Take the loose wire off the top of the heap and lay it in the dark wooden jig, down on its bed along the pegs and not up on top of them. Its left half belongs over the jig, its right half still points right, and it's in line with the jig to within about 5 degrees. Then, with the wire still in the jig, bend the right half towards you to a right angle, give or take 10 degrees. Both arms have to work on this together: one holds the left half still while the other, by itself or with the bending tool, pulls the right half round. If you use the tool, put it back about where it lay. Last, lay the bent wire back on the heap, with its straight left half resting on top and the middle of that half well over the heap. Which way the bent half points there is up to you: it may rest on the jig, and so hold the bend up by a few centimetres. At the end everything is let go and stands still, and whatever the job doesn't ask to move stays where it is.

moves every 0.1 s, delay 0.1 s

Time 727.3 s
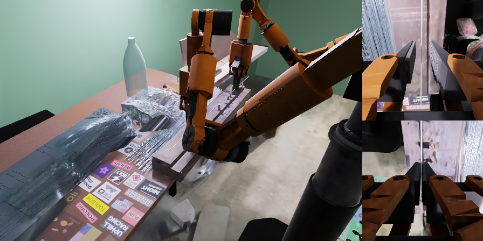C534 R559615481501600503418499557002e614583468 L508615406500600501583501445018e509580346

R500512500 L500515500
R500511500501501499499e506505505 L500514500
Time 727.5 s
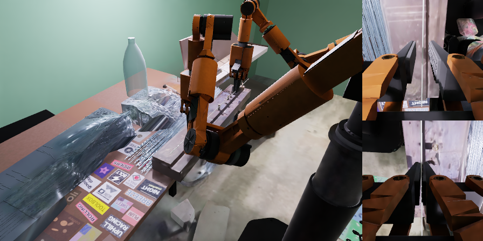C534 R559618480501600503418499557002e615585467 L508618406500600501583501445018e510582345

R500511500e506504507 L500512500
R500510501 L500510500
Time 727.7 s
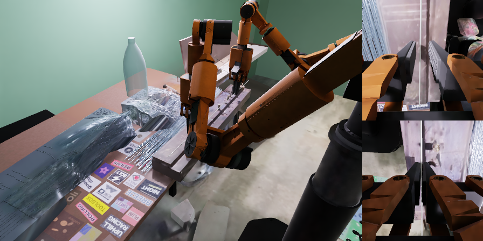C534 R559620480501600504419499558002e616586468 L508621406500600501583501445018e510583343

R500507501 L500508500
R499506501500499500499 L500506500
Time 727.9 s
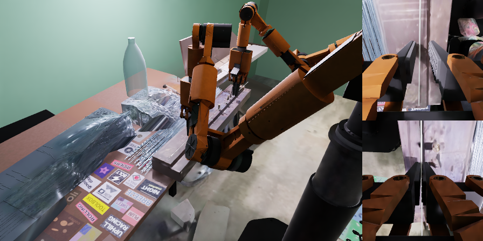C534 R559622480501600504419499558002e617586469 L508623406500600501583501445018e510584343

R499505501 L500505500
R499504500 L500504500
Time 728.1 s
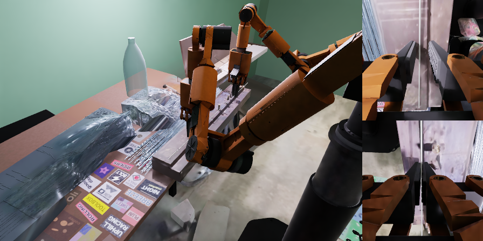C534 R559623480501600503418499558002e618587468 L508624406500600501583501445018e510584342

hold
Re502500506
